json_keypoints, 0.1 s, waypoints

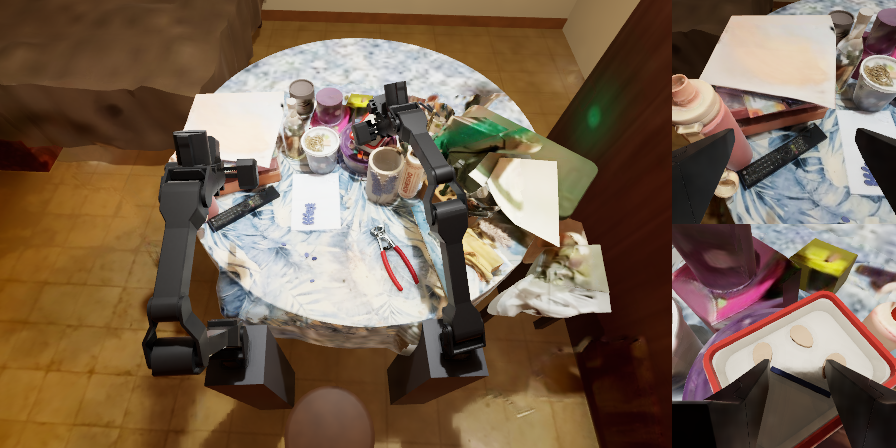R 622 -113 130, 65 27 -71, 38 -92 0, 39. L 353 277 281, 78 3 -63, 3 -100 -1, 86. Camera -195 31 940, 51 -2 -86, -3 -100 0
{"right": {"points": [544.3, -145.3, 215.3, 611.0, -85.8, 129.9, 633.5, -140.4, 129.8]}, "left": {"points": [259.0, 273.2, 356.4, 354.2, 223.7, 281.0, 351.1, 329.4, 281.9]}}

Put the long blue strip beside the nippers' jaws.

{"right": {"points": [545.6, -144.4, 201.8, 609.7, -83.8, 115.3, 633.6, -137.5, 115.3]}, "left": {"points": [259.2, 273.1, 356.7, 354.4, 223.4, 281.3, 351.4, 329.4, 282.3]}}
